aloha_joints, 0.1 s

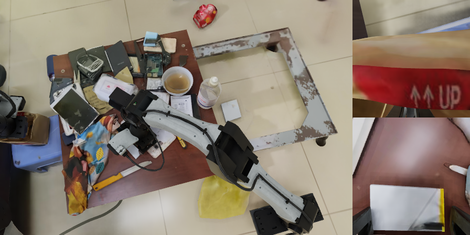R joints 44 153 136 -69 -25 -79, 333 101 14, -24 35 -90, 83 55 0, 71. L joints 16 131 104 -50 -5 30, 471 457 40, 20 15 -97, -22 -96 -19, 9. Camera 146 12 768, 31 -9 -95, -25 -97 1
[0.272, 2.282, 1.808, -0.866, -0.094, 0.523, 0.09, 0.759, 2.667, 2.376, -1.201, -0.432, -1.383, 0.73]

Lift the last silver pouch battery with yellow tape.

[0.272, 2.282, 1.808, -0.865, -0.094, 0.523, 0.22, 0.761, 2.671, 2.371, -1.215, -0.428, -1.382, 0.54]
